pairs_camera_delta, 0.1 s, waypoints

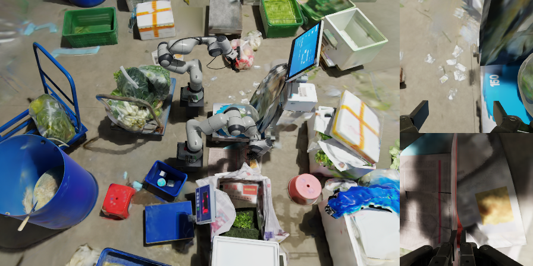R 464 235 2401, -25 45 86, 97 13 21, 8. L 311 -579 2270, 43 40 81, -4 90 -43, 88. Camera 2413, 1 -45 -89

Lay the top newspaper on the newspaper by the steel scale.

R: position x=+62 y=+18 z=+40 rotation rx=+0.8 ry=+0.3 rz=+0.4 grip=-8
